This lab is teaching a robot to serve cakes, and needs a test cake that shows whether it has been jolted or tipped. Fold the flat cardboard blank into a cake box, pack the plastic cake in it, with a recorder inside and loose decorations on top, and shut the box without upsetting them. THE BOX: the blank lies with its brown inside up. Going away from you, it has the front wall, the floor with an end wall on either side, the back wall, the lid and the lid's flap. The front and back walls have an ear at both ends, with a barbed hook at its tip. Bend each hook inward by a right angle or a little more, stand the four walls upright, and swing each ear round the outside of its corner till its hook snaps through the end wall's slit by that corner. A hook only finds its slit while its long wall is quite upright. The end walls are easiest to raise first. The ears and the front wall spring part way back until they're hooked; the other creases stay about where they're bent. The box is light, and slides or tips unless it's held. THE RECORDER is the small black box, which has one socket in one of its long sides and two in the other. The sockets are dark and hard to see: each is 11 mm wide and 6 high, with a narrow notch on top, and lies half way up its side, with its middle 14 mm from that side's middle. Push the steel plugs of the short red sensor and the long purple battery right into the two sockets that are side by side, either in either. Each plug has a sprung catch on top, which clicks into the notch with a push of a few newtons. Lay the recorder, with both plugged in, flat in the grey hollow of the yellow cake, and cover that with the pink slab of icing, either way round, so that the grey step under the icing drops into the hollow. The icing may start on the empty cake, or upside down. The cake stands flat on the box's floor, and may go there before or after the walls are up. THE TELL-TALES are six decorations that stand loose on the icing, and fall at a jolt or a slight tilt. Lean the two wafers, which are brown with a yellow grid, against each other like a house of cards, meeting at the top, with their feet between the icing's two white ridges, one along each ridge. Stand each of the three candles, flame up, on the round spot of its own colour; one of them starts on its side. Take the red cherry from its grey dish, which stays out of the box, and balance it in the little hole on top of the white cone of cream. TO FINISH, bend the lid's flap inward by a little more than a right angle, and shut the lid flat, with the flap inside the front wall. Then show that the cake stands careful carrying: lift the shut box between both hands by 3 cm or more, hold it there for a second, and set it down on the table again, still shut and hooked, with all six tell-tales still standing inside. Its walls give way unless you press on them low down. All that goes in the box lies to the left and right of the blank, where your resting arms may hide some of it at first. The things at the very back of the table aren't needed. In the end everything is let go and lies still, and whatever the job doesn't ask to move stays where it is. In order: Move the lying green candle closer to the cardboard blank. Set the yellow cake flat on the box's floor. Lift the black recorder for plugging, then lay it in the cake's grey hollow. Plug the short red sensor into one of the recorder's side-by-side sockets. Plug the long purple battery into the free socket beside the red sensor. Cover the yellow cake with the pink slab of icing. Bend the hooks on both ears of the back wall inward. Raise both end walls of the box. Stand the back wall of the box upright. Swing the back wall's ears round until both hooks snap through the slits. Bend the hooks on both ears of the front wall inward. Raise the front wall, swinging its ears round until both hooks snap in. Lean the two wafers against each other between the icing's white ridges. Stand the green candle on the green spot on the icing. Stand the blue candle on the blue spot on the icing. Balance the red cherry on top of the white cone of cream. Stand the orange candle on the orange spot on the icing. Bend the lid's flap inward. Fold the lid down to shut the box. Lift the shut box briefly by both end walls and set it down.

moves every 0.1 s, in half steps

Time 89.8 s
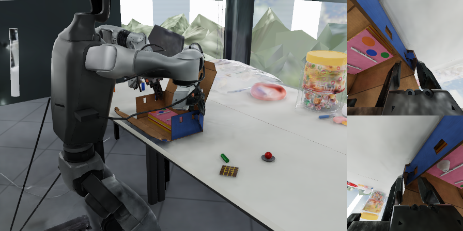C522 R525608512530593519417516553027e512557462 L493608556529594520482485597028e445554571

R495494507514540507490 L505492496488460489489
R500494507514540507493 L505492496486460488493
R502492508516540508492 L506492499486458488491
R504492508518542510494 L504492501486458488494
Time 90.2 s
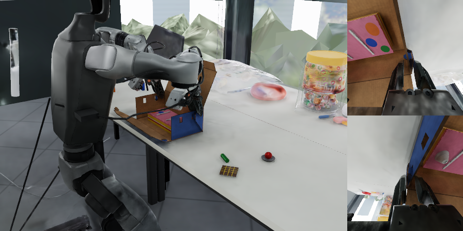C522 R525608511530594518432507573017e511558460 L493608556529594520457493590017e444556572

R503492507514534507494 L506492502488466489494
R502492508513526506500 L507492500490474490500
R499492509508514503486 L507492497495486494485
R498492511506506502487 L508492496497494493486
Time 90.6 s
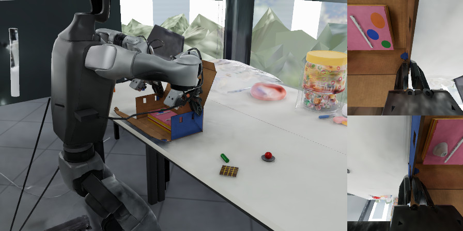C522 R525608511529594518444501583005e511559458 L493608556528594520444500583005e442557572

R503494507504500498495 L506492499
R502494508504500498495 L506492499501500496496
R502494508504500498495 L506492499502500497496
R502494508 L507492500
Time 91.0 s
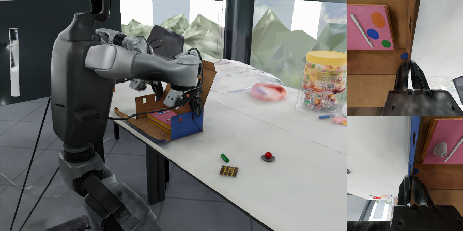C522 R524608511529594518444501583005e511559458 L493608556529594520444500583005e442557572

R503494507 L507492500
R503494507 L507492500
R503494507 L507492500
R503494507 L507492500
R503494507 L507492500
R502494508 L507492500
R503494507 L506492502
R503494507 L506492502
R503494507 L507492500
R503494507501500498517 L507492500501502496517
R503494507501500498517 L506494499501502496517
R504494505501500498512 L504494501502500497513
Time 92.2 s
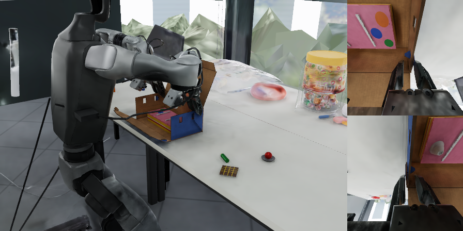C522 R524608513529594520443500582020e511559459 L494607555530594518445501583020e442557572

R506498499 L501498506
R504498498 L500498507
R504498498 L499500504
L499500504
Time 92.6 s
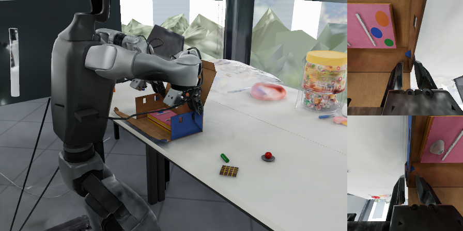C522 R524607513529593520443500582021e511559459 L494607555530593519444501583021e443557572

L499500504
hold
R496488495 L496488499
R490474493 L491476496
R473460476498500503521 L494454501503502492520
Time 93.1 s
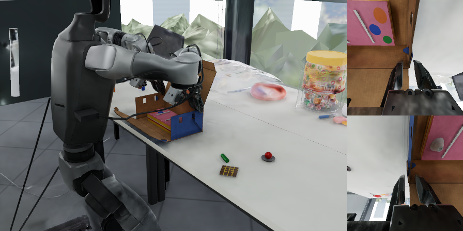C522 R524604511530593520445501583026e511557457 L493604556532592522444500583026e441556572

R454454461496498509521 L498438506506502487520
R428470432490498518511 L463450501504502491511
R407486413486496524500 L425470490
R393512401483496529500 L392502463488502514500e432474507
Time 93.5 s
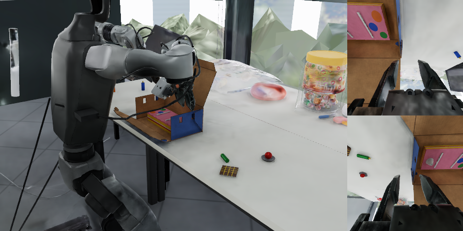C522 R514599498522597513445501584042e506551448 L485595558536590525443500582041e433551574

R392528400481496531500 L382524439479504527500e447478503
R407540417485496526500 L375544427471504539500
R421542432489496524500 L372550425471502543500
R451544462493496514500 L390546435474500538500
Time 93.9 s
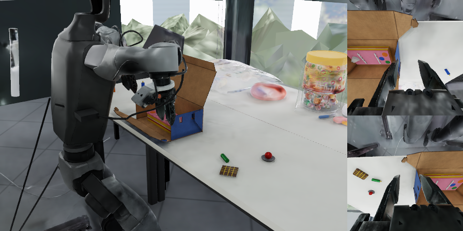C522 R499604484508599505445500583042e499546438 L466601547519598511445501583041e425549574

R477542480495496507500 L406542446477500533500
R489530495 L442538468485500521500
R493516493 L469538481491500513500
R492510494 L486526493497500508500
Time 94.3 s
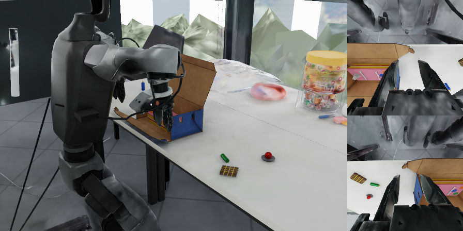C522 R498607483508600505444500583042e499547438 L457606542508600504444501583041e424551575

R491508492 L491516496
R493508493 L491508496
R491508492497500505500 L491506496
R493506495 L491506496
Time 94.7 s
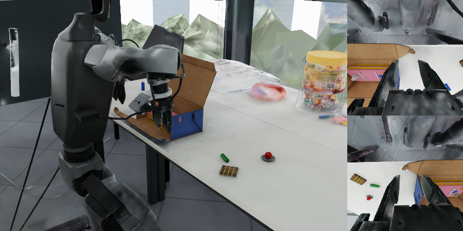C522 R498608483507600505444500583042e499547438 L457607542508600504444501583041e424552575

R495504497 L489506495
L491506496
L494504498
hold
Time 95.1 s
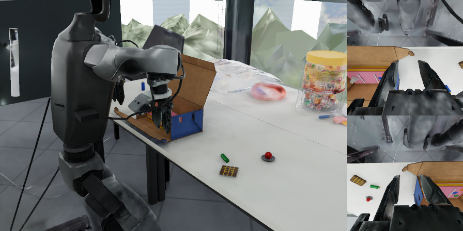C522 R497609482506600504444500583042e499547438 L456608542506600504444501583041e424552575

hold
hold
R501508498 L500508500
R502516497 L501518503
R504524498 L502528504
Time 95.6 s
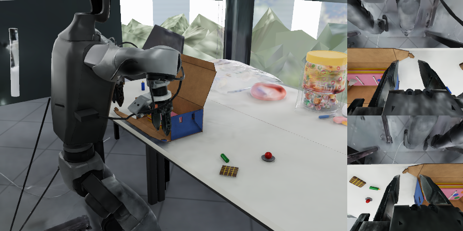C522 R497610482505600504443500582042e499548438 L456610542505600503444500583041e424554575

R507528500 L504530505
R507524500 L504526505
R507520500 L504520505
R506510502 L503510502
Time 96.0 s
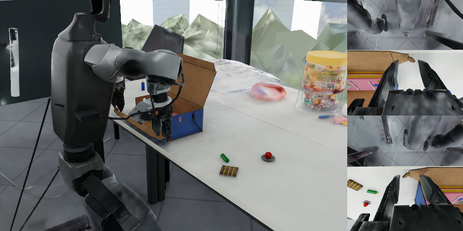C522 R497614482505600504443500582042e500550438 L456614542505600504444500583041e425556575

R505504503 L503504499
R503502502501500498460 L503500499499502497460
R503500502501500498460 L502500501499502497460
R502500501501500498473 L502500501499500497474
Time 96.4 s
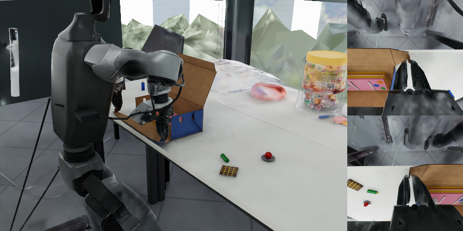C522 R498615482506600504443500582005e500550439 L456615542506600504444501583005e424556575

R501500503500500500493 L501500498498500499493
hold
hold
hold
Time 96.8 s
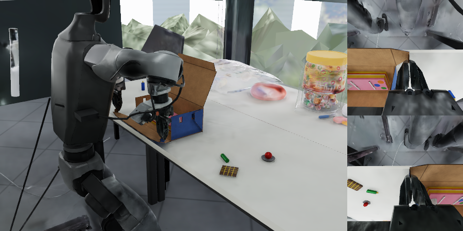C522 R498615482506600504443500582003e500551439 L456615542507600503444501583002e425556575

R503498502493498500498 L502498501504504508498
R502496504486494500498 L502496501507508514498
R502492504473488504498 L506492502508512527498
R503490502463484509498 L507490500506516538498
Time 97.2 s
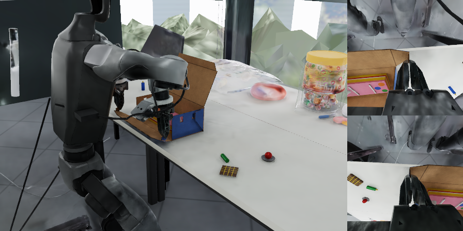C522 R499614483507600494439509579003e504554444 L457614543497600509449491585002e431556574

R505488503459482513498 L507488500501518544498e577478487
R505488503456484518498 L507488500497518547498e573470482
R507486505460486526498 L508488503488514545498
R508486503465490534498 L508490503481508545498
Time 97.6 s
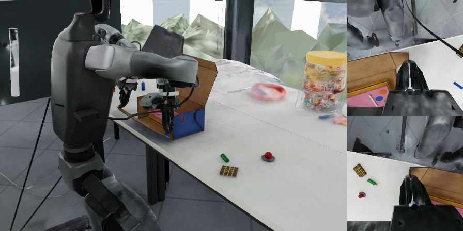C522 R501611485499595470430521569003e511556457 L460612544472595509462480590002e443553572

R509488501472500541498 L511488505471498539498
R507492500479508541498 L513486506469492532498e529490486
R503494499487510533498 L511488505475492522498e523484487
R506494502491510528498 L511490505479490517498
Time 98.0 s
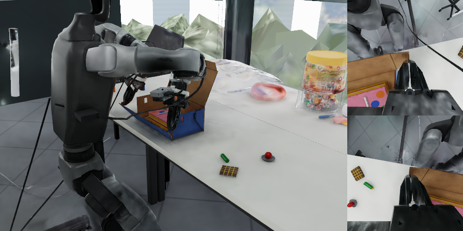C522 R503610486479589460429514569003e512554466 L461611545455589494463487592002e449553569

R508492506491510528498 L511490505479488517498
R512492508492512529498 L514490507476486518498
R511492505495514525498 L514490507480486515498e526500484
R511492505495514521498 L514492507482488512498
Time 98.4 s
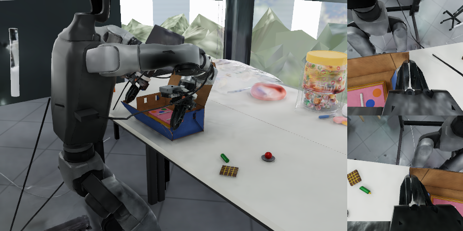C522 R504610487463582456432507573003e513553473 L463610547446582480458494590002e452555567

R508494506497508512498 L511494505490492508498
R505496503499504504498 L509494501494494501498
R505496503 L507494500
R505496503 L507494500
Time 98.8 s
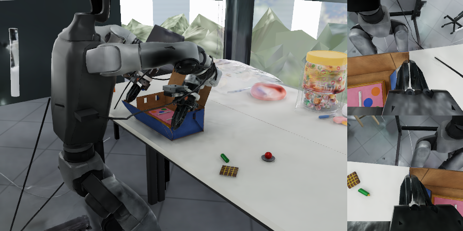C522 R504610487458580456433506574003e512553476 L463610547444579476456496590002e454554566

R505496503 L507496500
R505496503 L507496500
R505496503 L507494500
R503496502 L507496500
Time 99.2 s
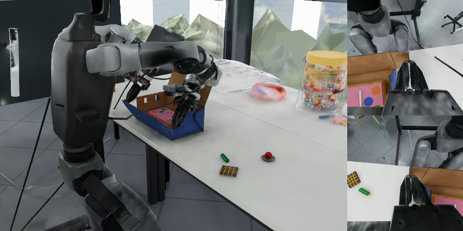C522 R505609487458580457433506574003e512553476 L463609547444580476455495589002e454554566

L504498501
hold
hold
hold
R500500500502500501522 L501500498500500500522
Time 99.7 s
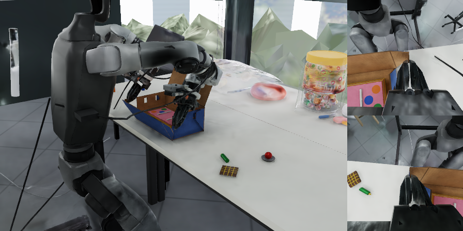C522 R505609487459580457434506575006e512553476 L464609547445580476455496589005e454554566

R500500500502500501522 L501500498500500500522
R499500502502500501515 L500500500500500500515
hold
hold
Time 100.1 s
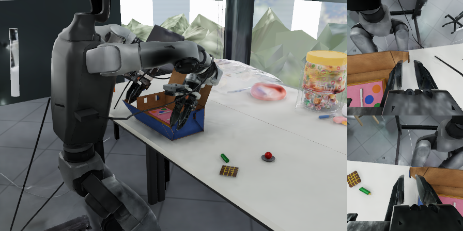C522 R505609487459580457433506574023e512552476 L464609547445580476455496589022e454553566

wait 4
R500486500 L500488500
R501470498 L500474500
R494462501501514491540 L498458496505492496540
R487466501505528482540 L496448495509482494540
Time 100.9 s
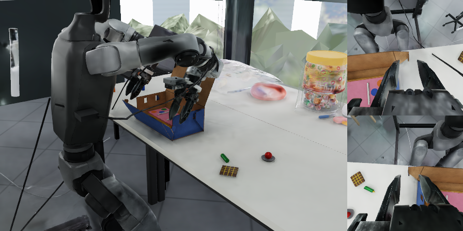C522 R505603488459583462439505579048e512546473 L465603547448582476452496588046e452548566

R482486505510550463526 L496460485520464485527
R477506513514564451507e474432422 L497474479530448477509e448412501
R476518518515572442500e466444421 L499494477539436471500e440416496
R474524514515576442500 L497508476541428468500
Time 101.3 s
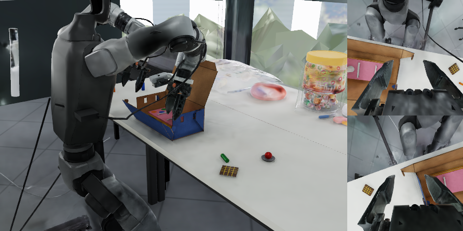C522 R502602491474596487479508597063e508535460 L467596543472593478425494566064e443533567

R478524507513568449500 L495522479540428469500
R484518506510556456500 L497526483540432469500
R492514502507538468500 L495532489533442476500
R496508499506528477500 L495532494528450480500
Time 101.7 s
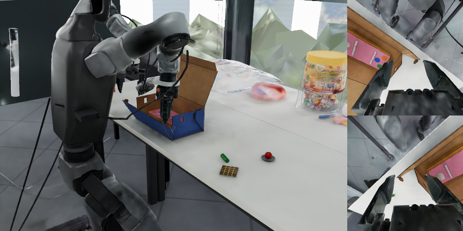C522 R499604493496600499512502599063e505533455 L467600539497600493405499532064e440526564

R497506498502514489500 L496532499517470490500
R498502499499506494500 L498530503511486495500
L499522504503494499500
L499512502
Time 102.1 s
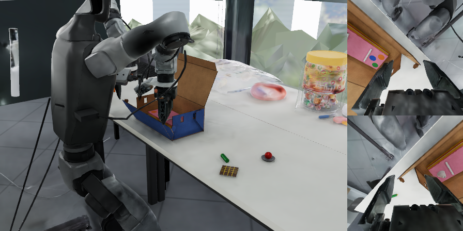C522 R499604493499600499518501598063e505532455 L467604539500600499403500523064e445526562

L499504502
L499504502
L499504502
L499504502
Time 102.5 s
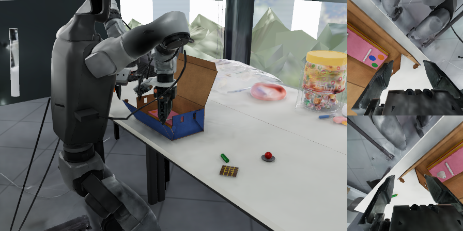C522 R499604493499600499517501599063e505532455 L466604539500600499403500522064e445526562

hold
hold
hold
R502514501 L499512502500502500500
R503526502500498500500 L498524503501504498500
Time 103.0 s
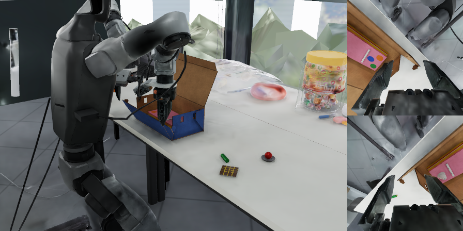C522 R498606493498600499516501599063e505533456 L466606539499600498403499522064e446527563

R508536503 L499536504501508498500
R512540503501498498500 L503540507501508498500
R520524509502496497500 L513520513501506498496
R529504515502492497500 L522500517
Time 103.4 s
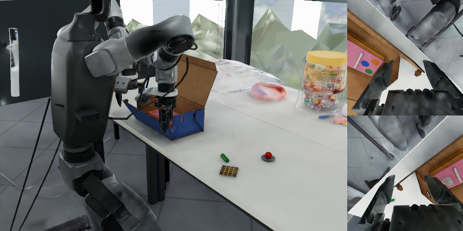C522 R500612493498600498513502599064e508535460 L466611540499600499403499525062e449531563

R532490517501492498494 L528488519499502497495
R534486518501492498494 L531486519
R534484521501496498493 L533486520499502497494
R535486524502498497495 L531486519501502498495
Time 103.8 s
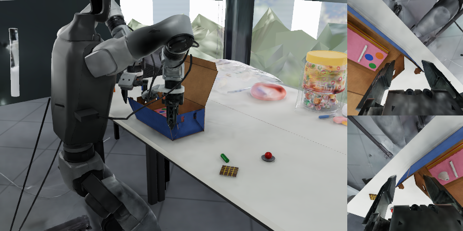C522 R505610496498600498510502600056e508535460 L471609543498600498403499525056e447530564

R525490517 L523490513
R521492515 L521492512
R519492515 L521494512
R520494514 L521494512
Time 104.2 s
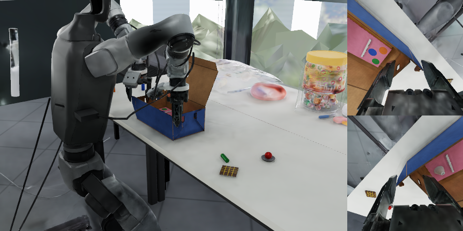C522 R508609498500600499509501600055e508535462 L474608545498600499403499525055e447530564

R515494510e503508499 L516496508
R513494513502500501486 L517496507499506497486
R515492517503496499486 L518496505501508496486
R518490520504494498493 L521494505501508496492
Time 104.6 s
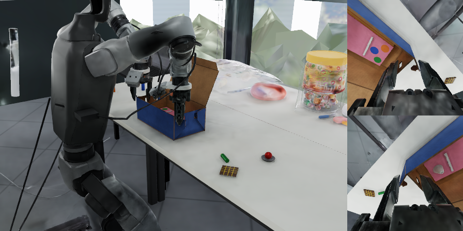C522 R509609500498600498507502600042e508536463 L476608547499600499404499528043e447531564

R513492513 L517494504499506497500
R510494510 L513494502
R505496506 L510496500
R505496506 L508496498
